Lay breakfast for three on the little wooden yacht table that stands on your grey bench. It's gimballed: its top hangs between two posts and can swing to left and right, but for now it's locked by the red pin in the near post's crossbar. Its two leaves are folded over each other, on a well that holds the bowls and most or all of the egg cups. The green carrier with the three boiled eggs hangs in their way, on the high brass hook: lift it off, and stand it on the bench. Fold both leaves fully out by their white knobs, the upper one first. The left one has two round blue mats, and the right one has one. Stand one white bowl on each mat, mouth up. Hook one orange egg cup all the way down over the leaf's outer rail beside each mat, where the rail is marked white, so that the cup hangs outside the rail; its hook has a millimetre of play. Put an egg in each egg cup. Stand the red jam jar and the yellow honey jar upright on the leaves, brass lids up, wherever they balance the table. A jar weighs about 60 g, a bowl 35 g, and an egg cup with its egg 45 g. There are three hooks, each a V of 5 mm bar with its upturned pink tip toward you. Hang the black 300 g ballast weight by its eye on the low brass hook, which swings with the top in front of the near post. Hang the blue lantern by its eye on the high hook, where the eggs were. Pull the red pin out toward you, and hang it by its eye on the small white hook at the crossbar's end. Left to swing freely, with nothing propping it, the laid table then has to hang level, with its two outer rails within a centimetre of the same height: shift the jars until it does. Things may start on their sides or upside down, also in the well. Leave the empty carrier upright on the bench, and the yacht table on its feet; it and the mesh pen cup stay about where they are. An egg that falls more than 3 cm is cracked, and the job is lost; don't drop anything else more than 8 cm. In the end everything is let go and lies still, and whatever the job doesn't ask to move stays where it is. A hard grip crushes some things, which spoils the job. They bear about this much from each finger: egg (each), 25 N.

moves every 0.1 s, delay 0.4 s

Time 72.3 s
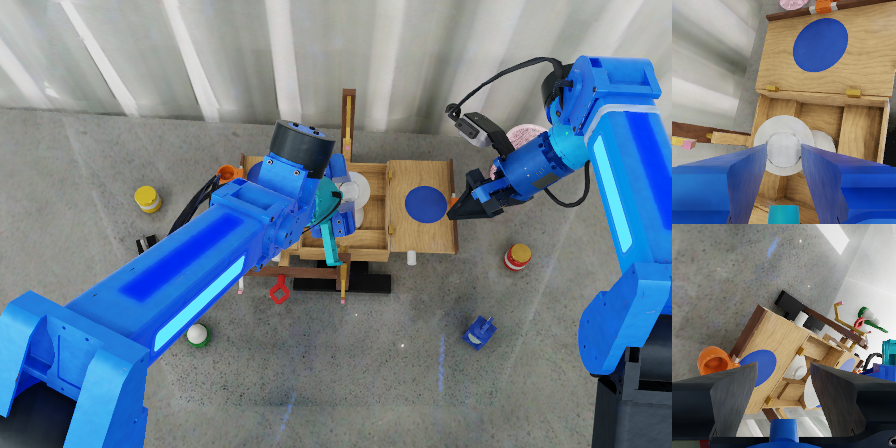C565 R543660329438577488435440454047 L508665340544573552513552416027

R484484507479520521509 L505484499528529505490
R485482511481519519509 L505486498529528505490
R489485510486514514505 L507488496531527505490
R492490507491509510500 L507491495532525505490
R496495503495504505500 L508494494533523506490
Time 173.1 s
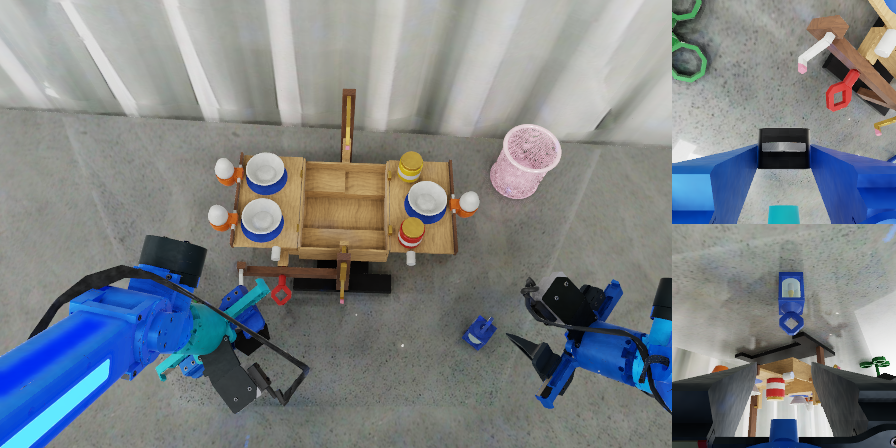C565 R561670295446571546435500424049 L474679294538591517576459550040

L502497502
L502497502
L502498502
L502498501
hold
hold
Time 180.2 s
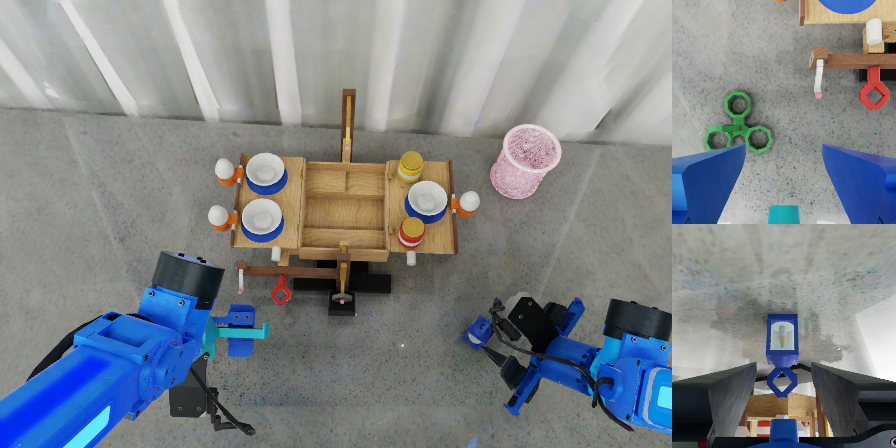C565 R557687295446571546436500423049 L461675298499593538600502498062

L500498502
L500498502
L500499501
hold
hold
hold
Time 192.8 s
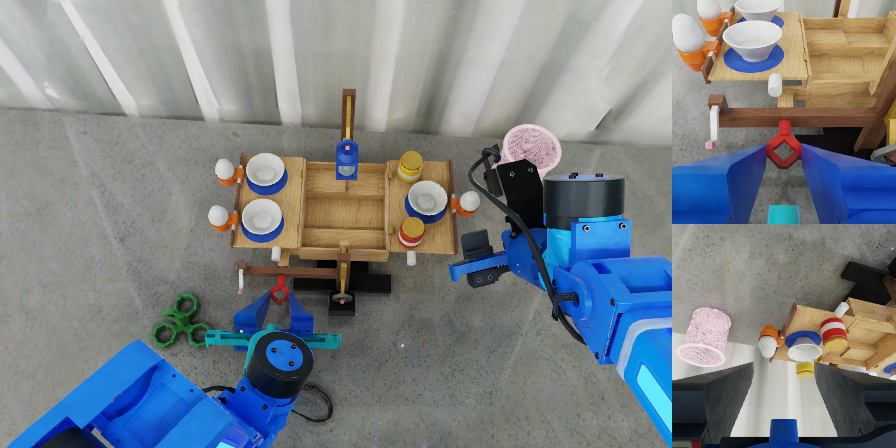C565 R550651316485582556403499475054 L483683310502550587600500497027

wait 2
L501500499
L501499498
L501499496
L500500495
L500500493
L501499493
L501499493
L501499493
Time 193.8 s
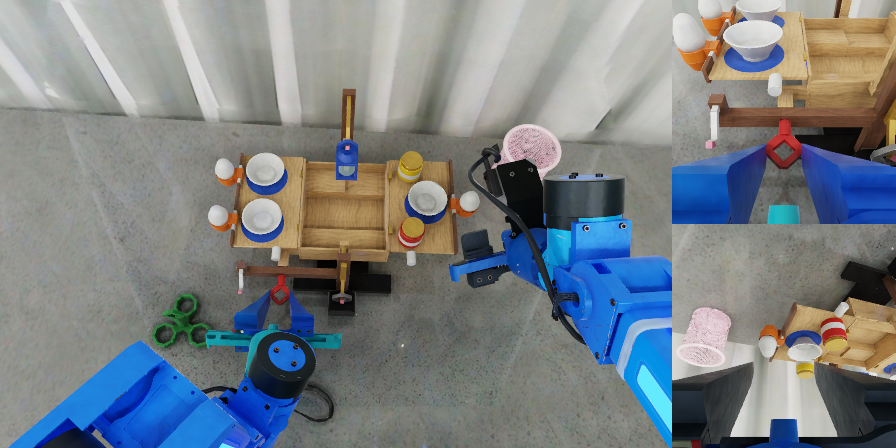C565 R550651316485582556403499475054 L483683310501550587600501498027

L501500492
L500499493
L500499493
L501500493
L501500493
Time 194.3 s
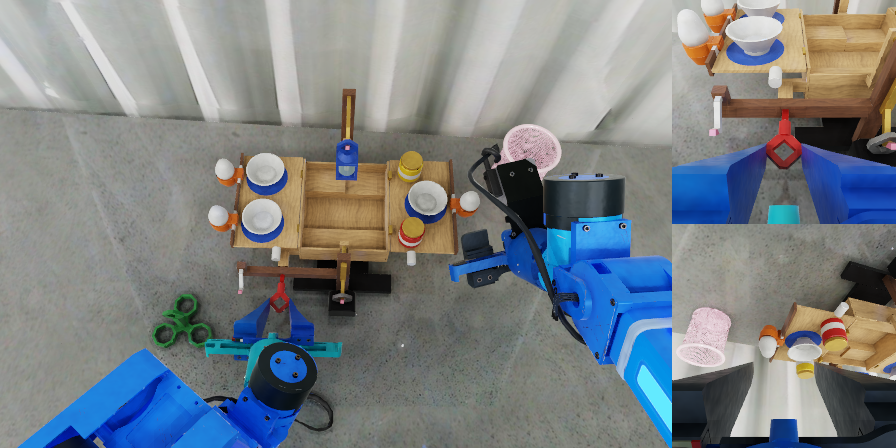C565 R550651316485582556403499475054 L483683307501550587600501498027

L501499493
L500499492
L501500492
L500500495
L498500498
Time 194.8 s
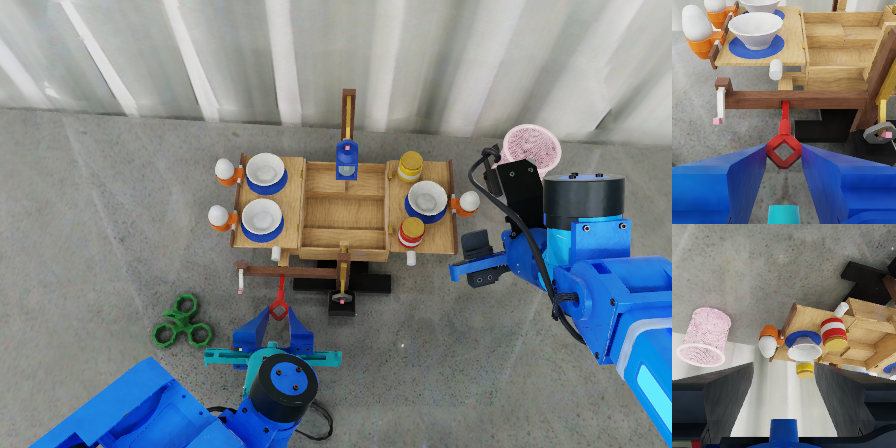C565 R550651316485582556403499475054 L483683304501550587600501498027

L497500499
L497500499
L496501499
L496501499
L497501499
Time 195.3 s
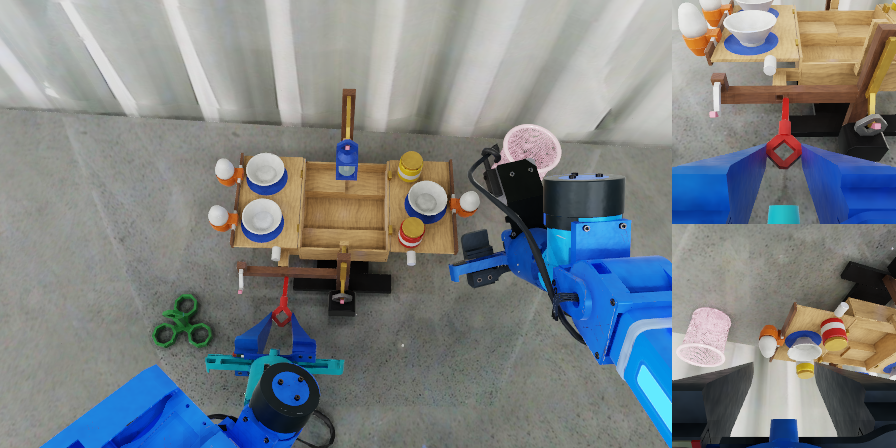C565 R550651316485582556403499475054 L484683302503550587600500497027

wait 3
L499498495498495493490
L499497491496491487490
L500496493493486479490
L499497496491482474490
L498497499491478471490
L498499499491476471490
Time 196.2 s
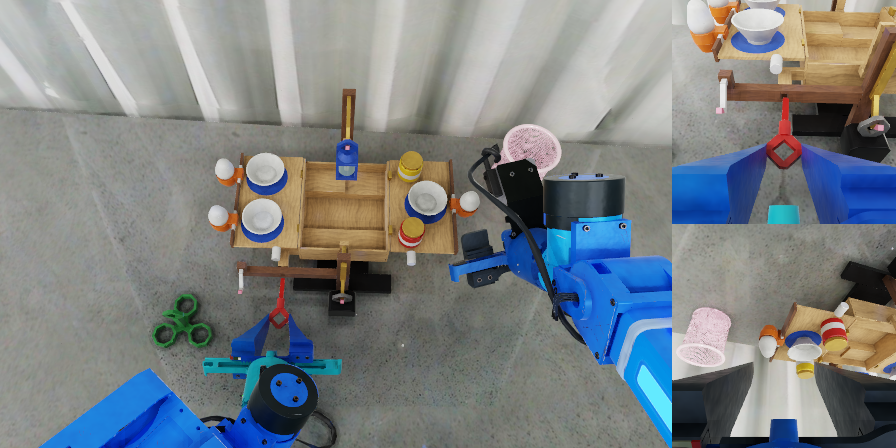C565 R550651316485582556403499475054 L483682301502551586600495501027

L496501499492474473490
L496501499493473474490
L494501500494471476490
L493501501495469477490
L493501501495468478490
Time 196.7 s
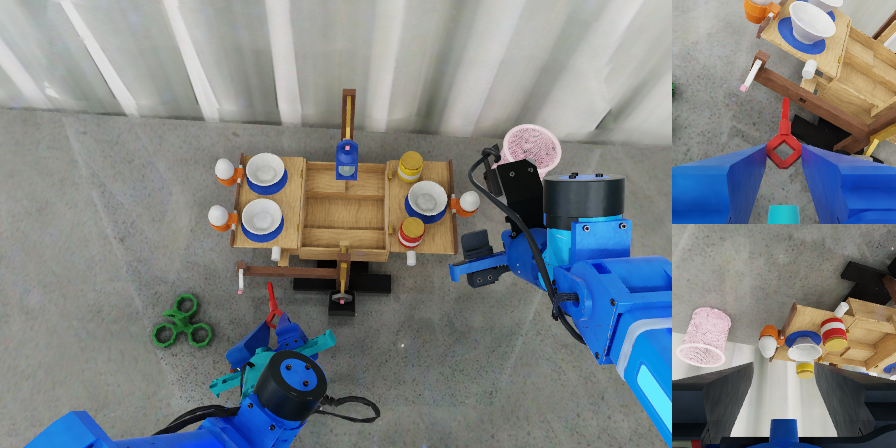C565 R550651316485582556403499475054 L482680300498560580585460533027

L493502500495468478490
L492502500495468478490
L492502500495468478490
L494502500494468478490
L495502500494468478490
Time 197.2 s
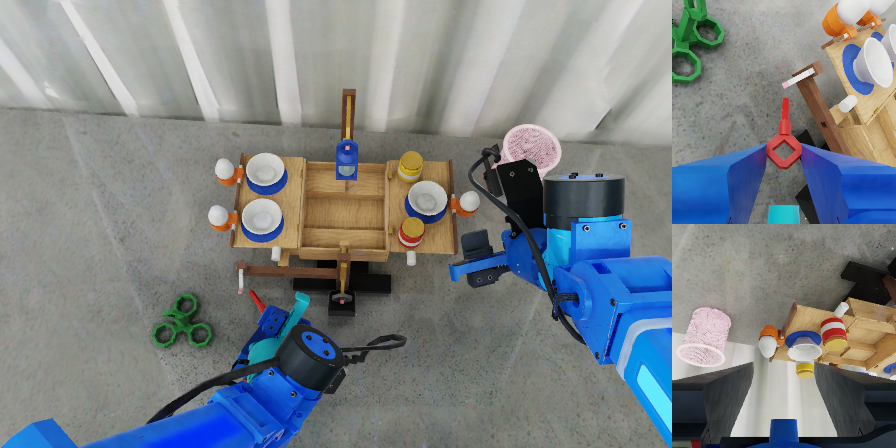C565 R550651316485582556403499475054 L479680301486570570543440568027

L495503499494468478490
L496502499495468479490
L496502499495468479490
L496501500495468478490
L497501500495468478490
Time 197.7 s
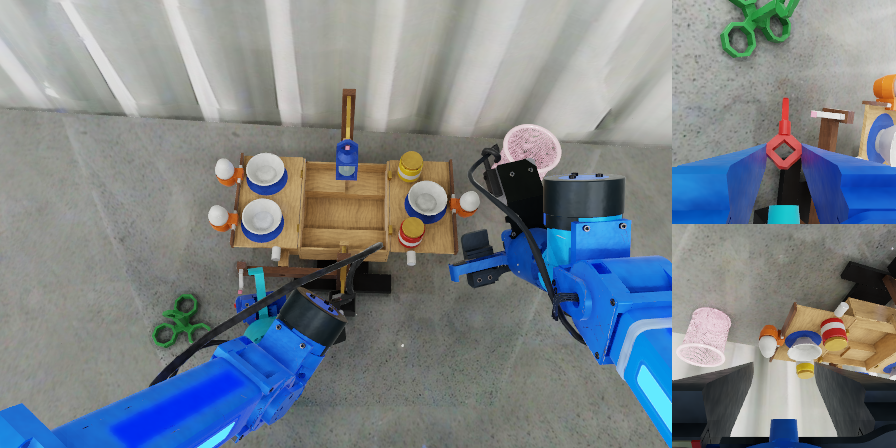C565 R550651316485582556403499475054 L475680301478581555485442580027

L498501501495468478490
L498501501495469478490
L497500501495469479490
L498500501495468479490
L499499502495468479490
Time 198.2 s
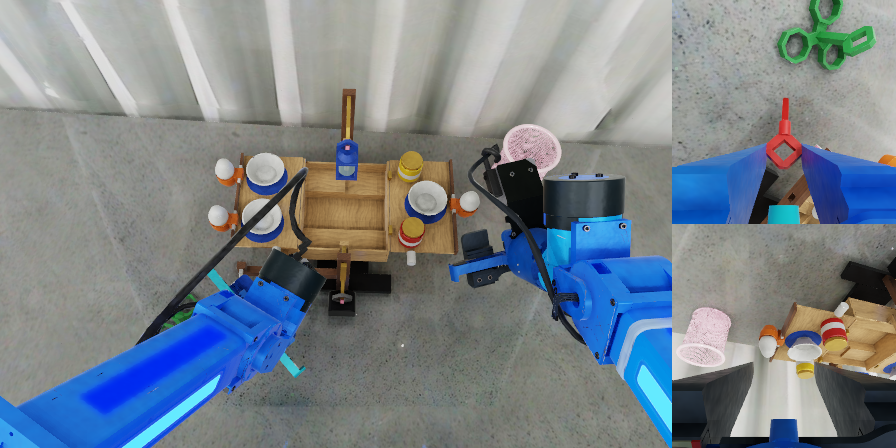C565 R550651316485582556403499475054 L472681301482591538432461562027

L498499502495468478490
L498499503496469478490
L499498504496472480490
L500498505497474482490
L501498509498483489490
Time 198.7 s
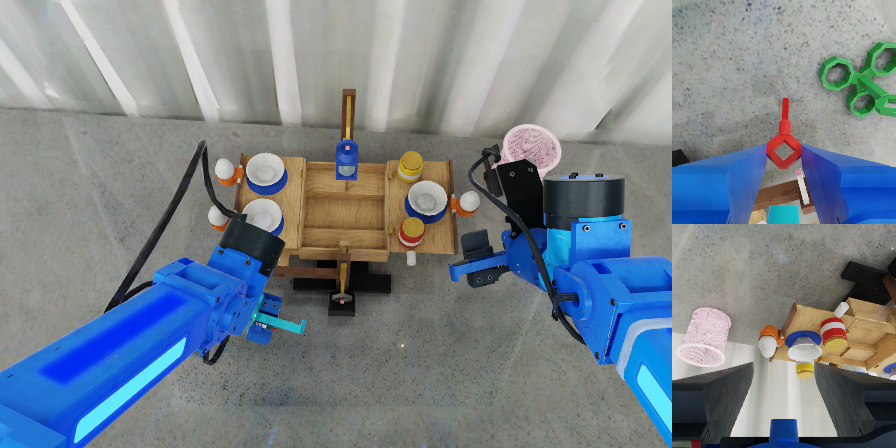C565 R550651316485582556403499475054 L470682301496597524403491521027

L502499513499491494490
L503499510500497497490
L502498504
L501498502
L501498502
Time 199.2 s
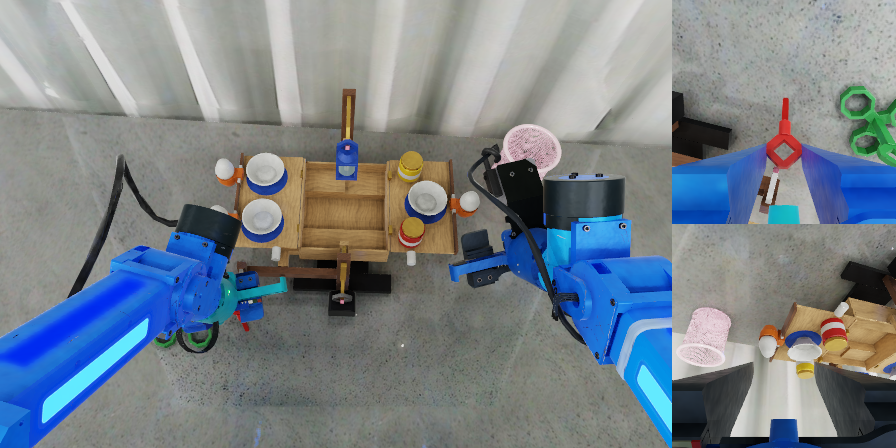C565 R550651316485582556403499475054 L468682304511597521403515482027

L501498502
L501498502
L501498502
L501499502
hold
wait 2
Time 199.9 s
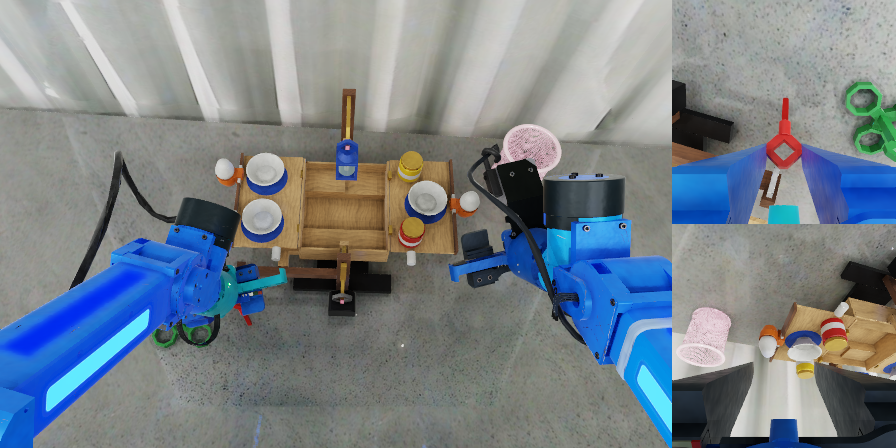C565 R550651316485582556403499475054 L469682305513597521403517481027

hold
L500500502
L500500504500501499490
L500500506500501498490
L500500506500502498490
L500501505
L500503505
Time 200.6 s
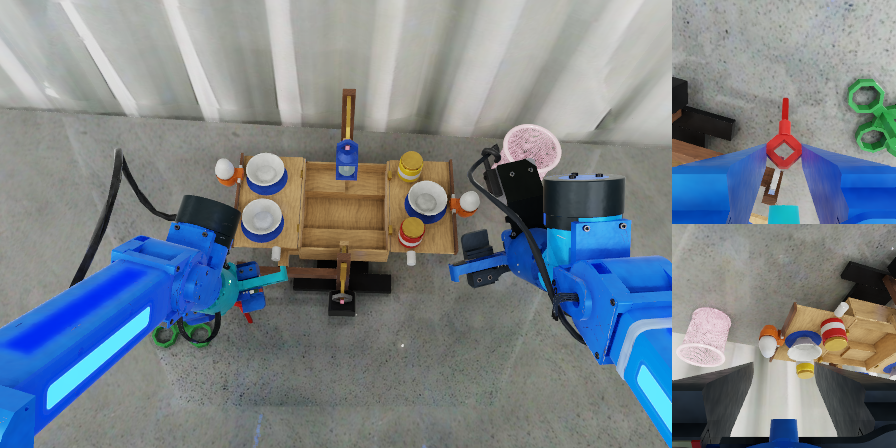C565 R550651316485582556403499475054 L469681306513597521403517481027

L500504504
L500504504
L501503505503501501490
L500503505505502502490
L500502503510505505490
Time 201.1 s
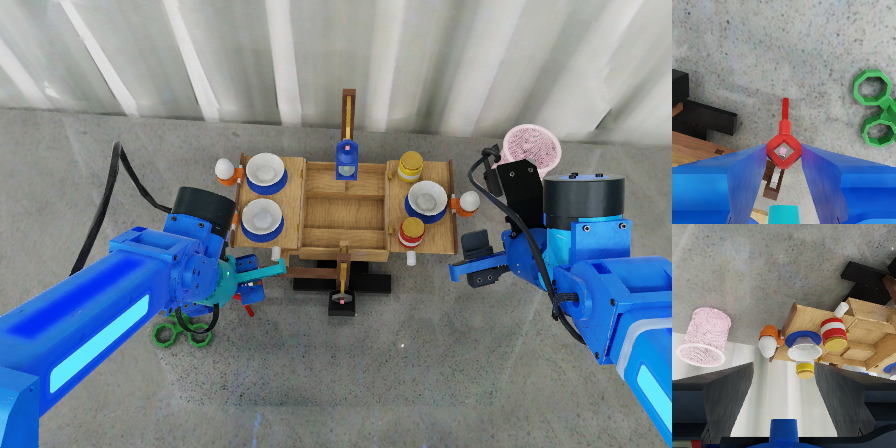C565 R550651316485582556403499475054 L469682308515597520404519482027

L499501502514508508490
L499499504516509509490
L499499504517509509490
L499499504514507507490
L499499503511505506490
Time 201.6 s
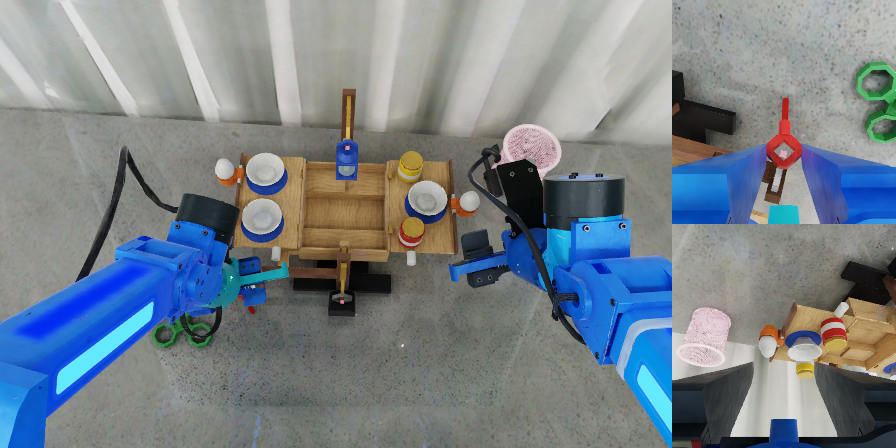C565 R550651316485582556403499475054 L469684309513595527402517487027

L499499503507503503490
L499499502504502502490
hold
hold
hold
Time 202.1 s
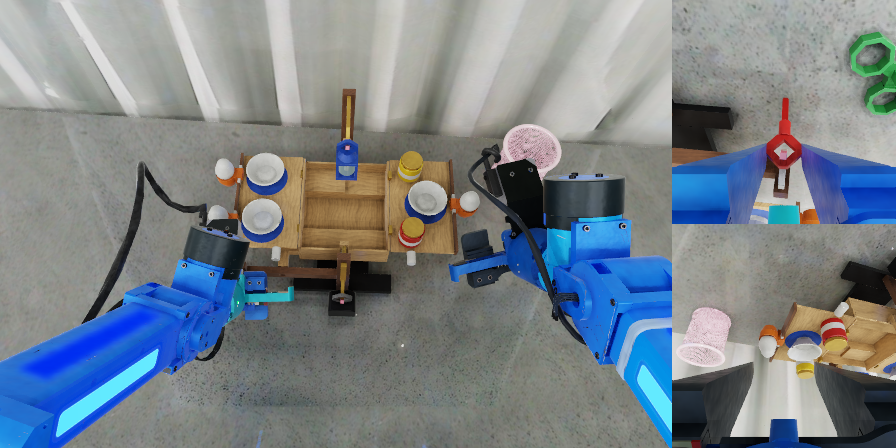C565 R550651316485582556403499475054 L469684310508589544400509500027

hold
hold
hold
hold
L499500500500499500526
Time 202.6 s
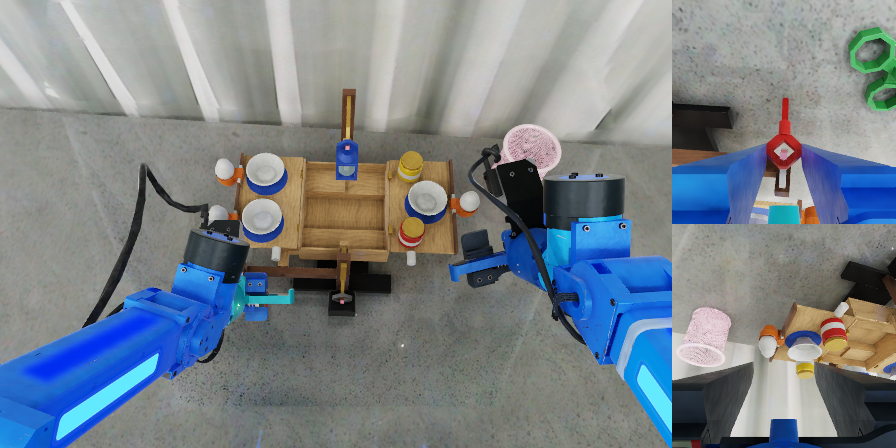C565 R550651316485582556403499475054 L469684310508588546400508502027

L499500500500499500526
L499500500500499500521
hold
hold
hold
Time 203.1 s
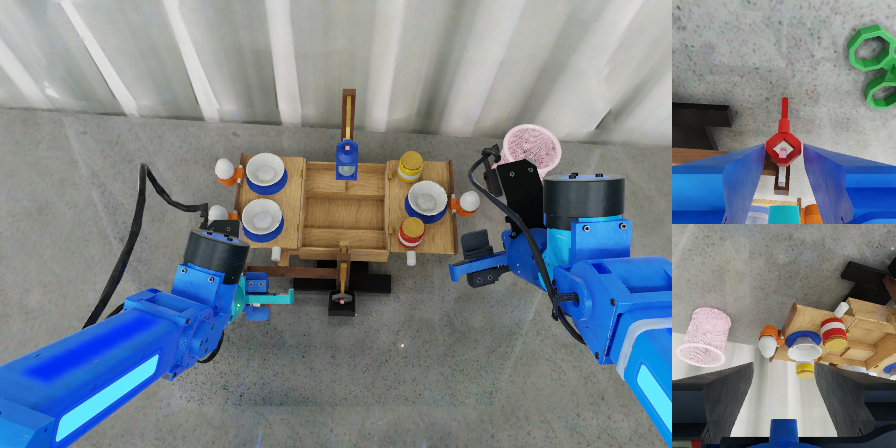C565 R550651316485582556403499475054 L469684311507588547400507502039

L499490493
L497480487
L488474479
L479474473
L480481476
L486487483
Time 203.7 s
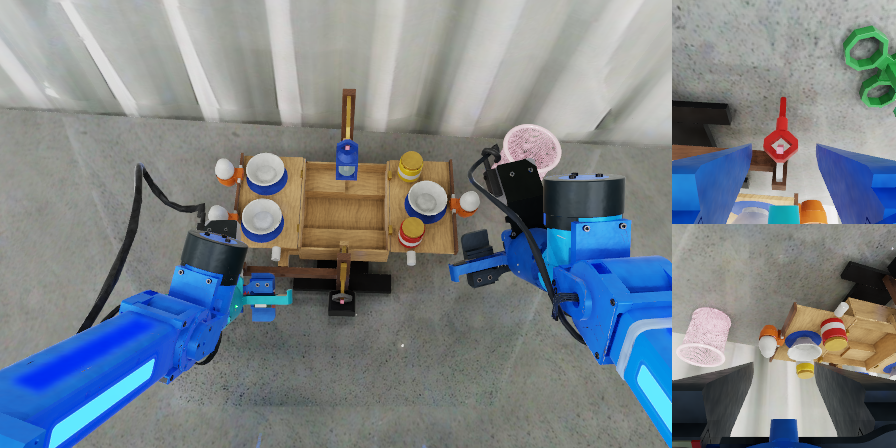C565 R550651316485582556403499475054 L468682310507588547400507501051

L494496490498502501500
L498499495
L501501498
hold
hold
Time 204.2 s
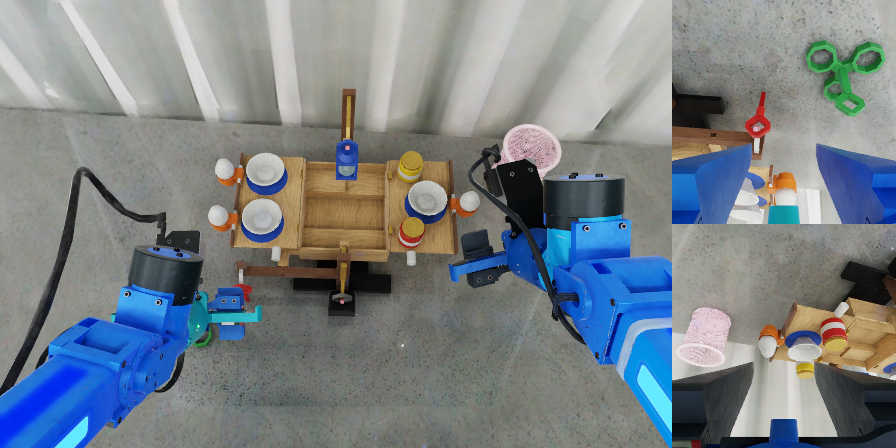C565 R550651316485582556403499475054 L460671301507588548400508500051

hold
hold
hold
hold
hold
hold
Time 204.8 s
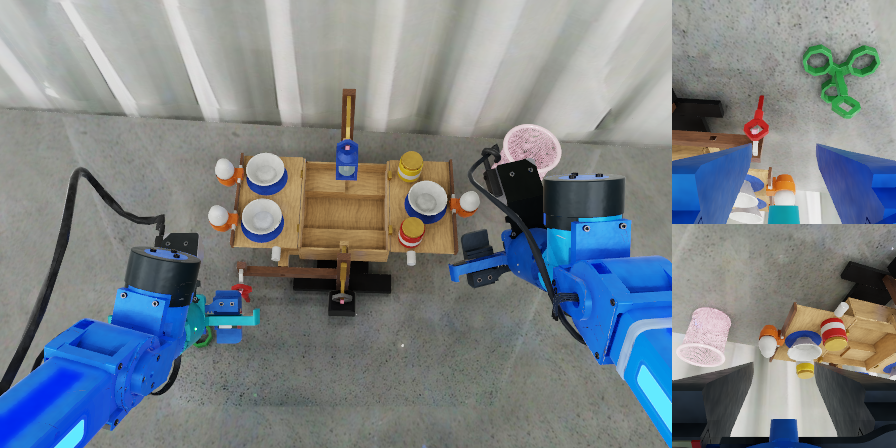C565 R550651316485582556403499475054 L460671300507588547400507501051

hold
hold
hold
hold
hold
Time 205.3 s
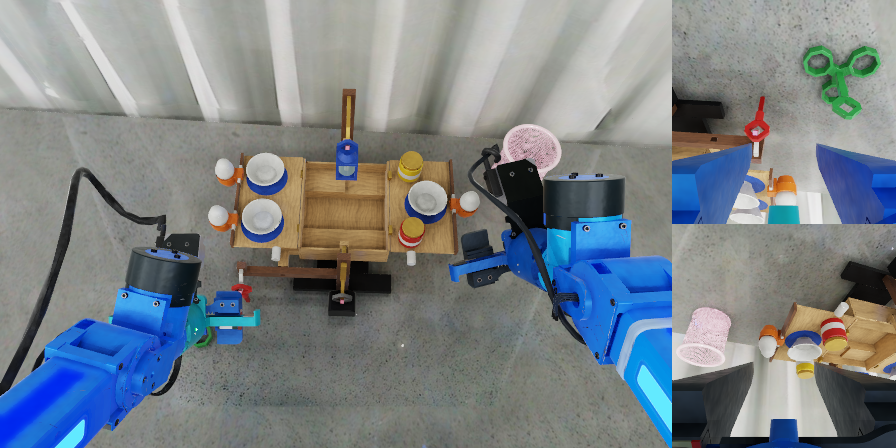C565 R550651316485582556403499475054 L460671300507588546400507501051

done
